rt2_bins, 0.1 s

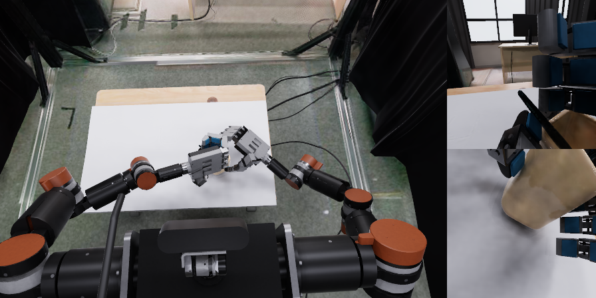R 429 -57 81, -20 56 -80, -96 -29 4, 68, tips -99 -51 144, -125 -148 145, -89 -152 141, -57 -160 136. L 460 13 157, 89 27 -37, 39 -86 33, 0, tips -99 75 129, -83 90 116, -48 86 87, -24 102 77. Camera -31 -31 1306, 38 -2 -92, -5 -100 0

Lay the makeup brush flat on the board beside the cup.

0 128 128 128 128 128 128 136 128 128 128 128 128 128 128 128 128 128 128 128 129 130 137 128 127 128 255 128 128 128 128 128 128 128 128 128 128 128 128
